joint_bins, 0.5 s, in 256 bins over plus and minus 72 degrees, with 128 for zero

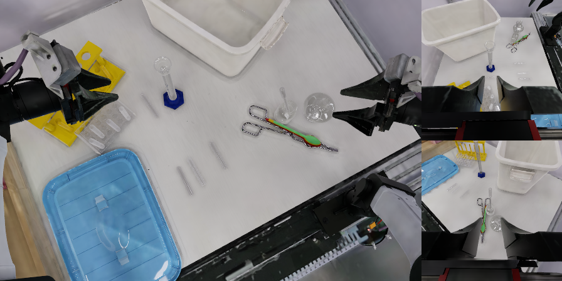R joints -48 59 45 -69 -69 -83, 209 -321 179, 72 59 -35, 64 -77 1, 46. L joints -11 121 112 -53 67 60, 435 77 213, 1 -94 -35, -100 -1 1, 33. Camera 156 9 757, 18 -10 -98, -47 -88 1

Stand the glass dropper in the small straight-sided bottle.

123 132 131 117 128 114 146 128 128 128 128 128 128 107
